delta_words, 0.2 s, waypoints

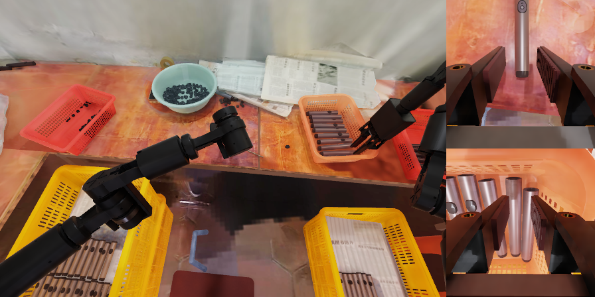R 526 676 424, -8 100 -1, 1 -1 -100, 24. L 17 682 462, 3 91 42, 100 -6 6, 35. Camera 751, 0 85 53, 100 0 0

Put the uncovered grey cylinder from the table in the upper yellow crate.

R left 2 down 5 away 4 tipaway 0 open 1 L left 1 down 3 away 5 tipaway 1 ccw 1 open 2
